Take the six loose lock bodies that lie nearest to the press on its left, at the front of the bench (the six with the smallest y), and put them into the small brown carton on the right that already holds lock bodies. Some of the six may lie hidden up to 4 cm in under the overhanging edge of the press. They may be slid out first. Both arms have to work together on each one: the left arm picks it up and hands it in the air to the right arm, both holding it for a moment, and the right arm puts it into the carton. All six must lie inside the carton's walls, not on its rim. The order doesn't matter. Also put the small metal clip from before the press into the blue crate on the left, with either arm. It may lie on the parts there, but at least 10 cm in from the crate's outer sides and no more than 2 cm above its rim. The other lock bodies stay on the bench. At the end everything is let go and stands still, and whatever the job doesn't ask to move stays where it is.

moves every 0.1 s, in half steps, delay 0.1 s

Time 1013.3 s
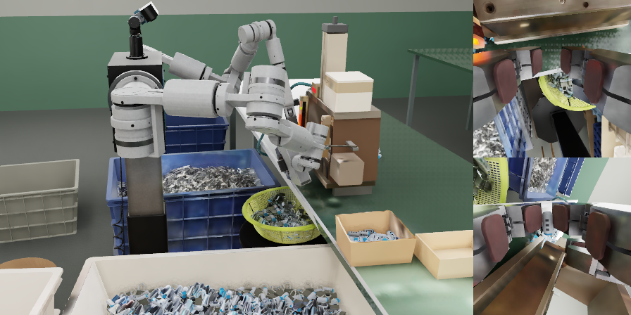C520 R548678709490537592463413531017e519586554 L562664726525596486495487401036e498614789

R547518319446494484500e449360478 L500500498500500500505
R571506288442504483500e434362478
R590488269442514481500e421370476
R601462254444520480500e411380475
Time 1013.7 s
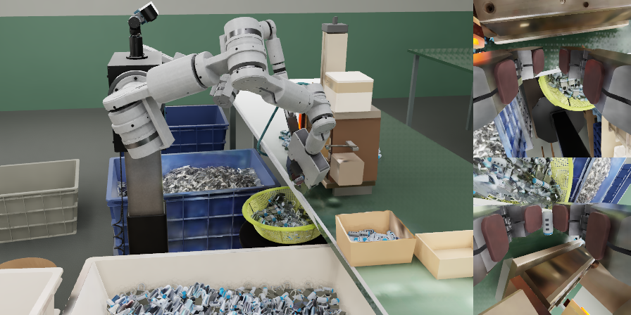C520 R558681668495572569455436563017e508558549 L562664726525596486495487401033e498614789

R601442248448528480500e404396476 L500500500500500500507
R596422245453534479500e401410475
R582410259458536480500e404426478
R563406287466536481500e414442481
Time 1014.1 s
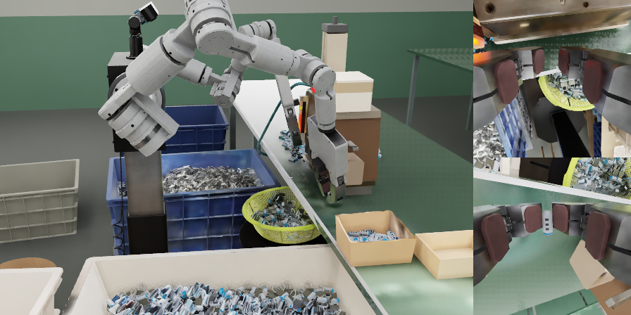C520 R578669614518592536466471590017e489537544 L562664726525596486495487401033e498614789

R545414331474530484500e428458483 L500500500500500500506
R527432371481522489500e447472488
R515458427491512493500e467484493
R506484475496506497500e486494496
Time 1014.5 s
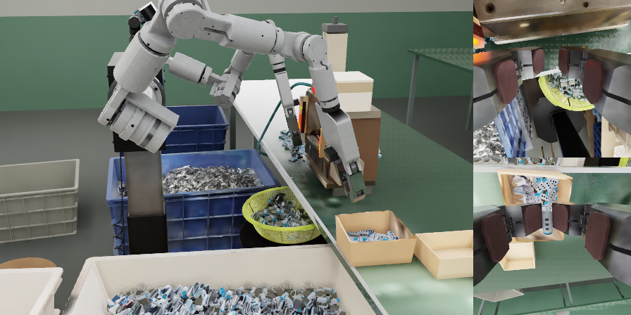C520 R587654580532594515483490598017e476529541 L562664726525596486495487401033e498614789

R501496494 L500500500500500500507
hold
hold
L500500500500500500505
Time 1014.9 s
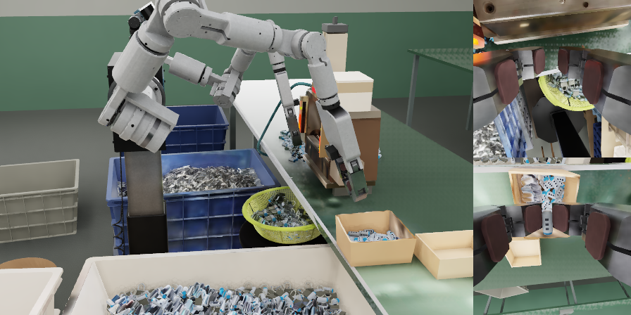C520 R587652578533594513485492599017e474528541 L562664726525596486495487401033e498614789

L500500500500500500506
hold
hold
L500500500500500500505
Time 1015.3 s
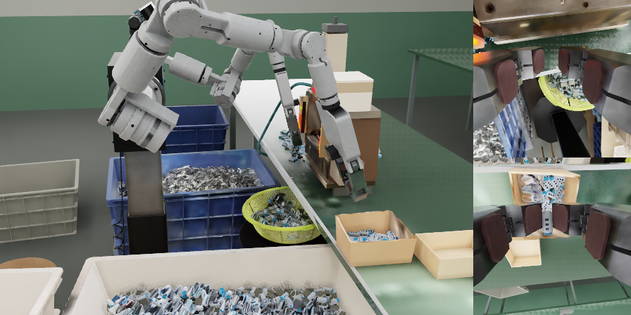C520 R587652578533594513485492599017e474528541 L562664726525596486495487401034e498614789

L500500500500500500505
hold
hold
hold
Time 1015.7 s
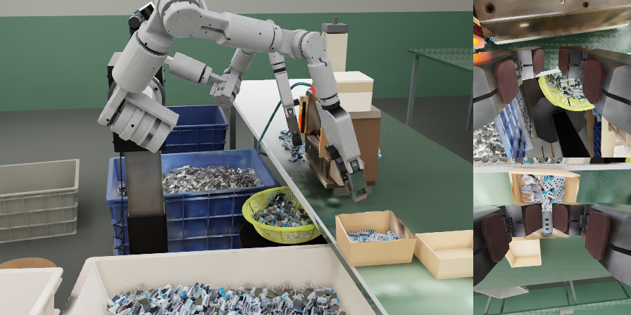C520 R587652578533594513485492599017e474528541 L562664726525596486495487401033e498614789

L500500500500500500506
hold
hold
R512514502e510506499
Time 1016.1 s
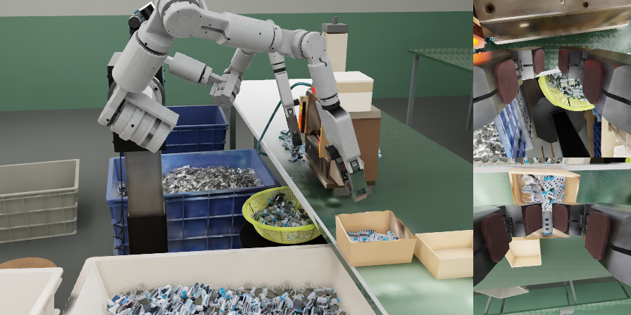C520 R587652578533594513485492599017e475529541 L562664726525596486495487401033e498614789

R540550502e544522506 L500500500500500500506
R564594501e575540513
R571620500e588554519
R555616496e579556515
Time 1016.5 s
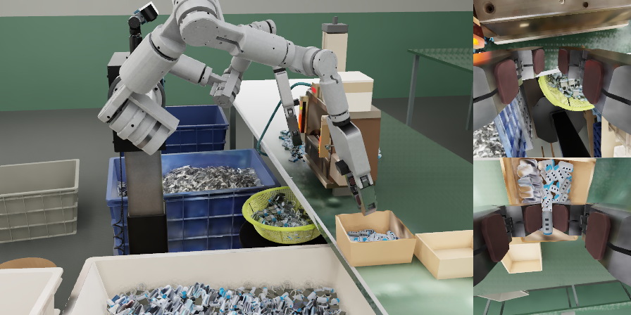C520 R596666578533594513486491599017e485534542 L562664726525596486495487401034e498614789

R533586497e551540509 L500500500500500500505
R510538497e520518505
R502508498
L500500500500500500508
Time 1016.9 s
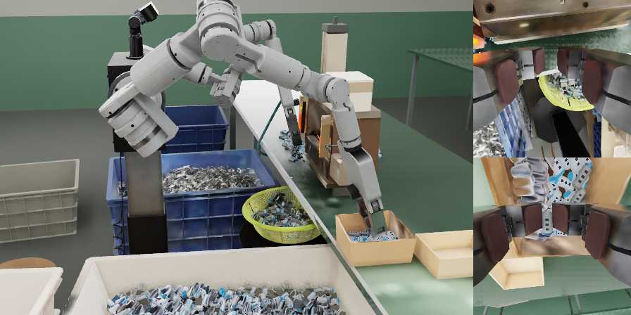C520 R602680578532594513486492599017e495542545 L562664726525596486495487401035e498614789

hold
hold
hold
L500500500500500500506
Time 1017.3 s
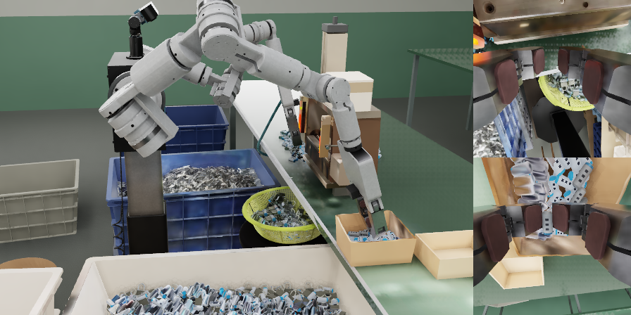C520 R602680578532594513485492599017e495542545 L562664726525596486495487401035e498614789

hold
hold
hold
L500500500500500500507
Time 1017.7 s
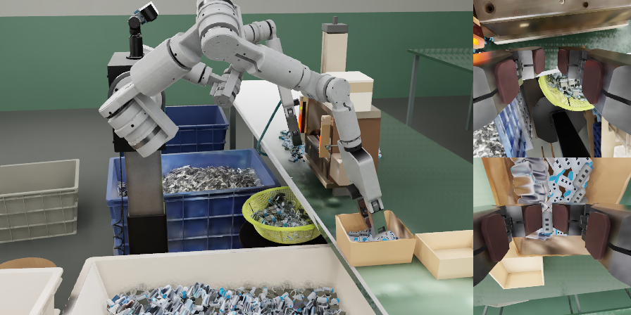C520 R602680578532594513485492599017e495542545 L562664726525596486495487401035e498614789

hold
hold
hold
L500500500500500500508
